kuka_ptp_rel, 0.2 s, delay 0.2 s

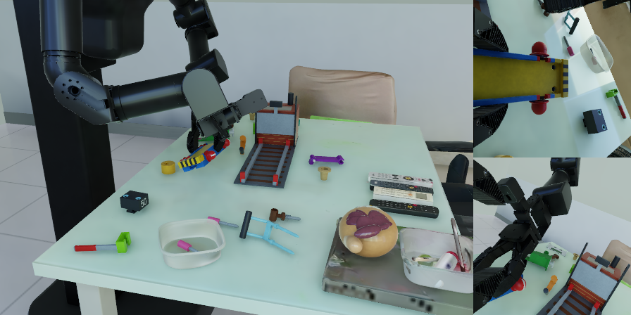R joints -9 -15 21 -103 -5 77 89, 249 21 208, -36 91 -22, 45 -4 -89, 83. L joints -2 61 -63 -115 -10 4 -11, 208 55 78, 24 -74 -63, -93 2 -37, 68. Camera 648 -1114 556, -26 89 -37, 96 28 0

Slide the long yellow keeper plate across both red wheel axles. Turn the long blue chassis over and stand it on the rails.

R: GRIP(83.7)
L: PTP_REL {A1 0.80, A2 0.81, A3 -0.73, A4 1.17, A5 -7.32, A6 -2.93, A7 6.71}
L: GRIP(27.1)
